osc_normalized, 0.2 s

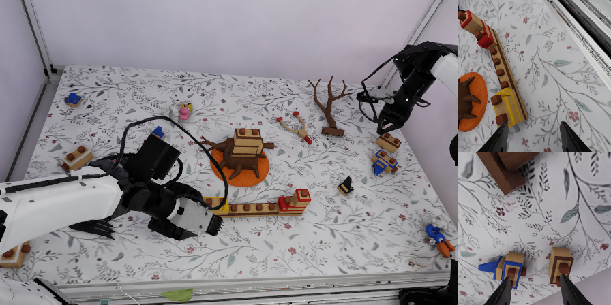R 475 -410 94, 0 2 -100, 78 -63 -1, 53. L 184 148 85, 3 -68 -74, -82 40 -40, 53. Camera -122 206 699, 62 -18 -77, -10 -98 15

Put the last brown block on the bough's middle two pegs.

[-0.010, -0.103, -0.047, 0.006, 0.013, -0.037, -0.12, 0.000, 0.000, 0.000, 0.000, 0.000, 0.000, -0.12]
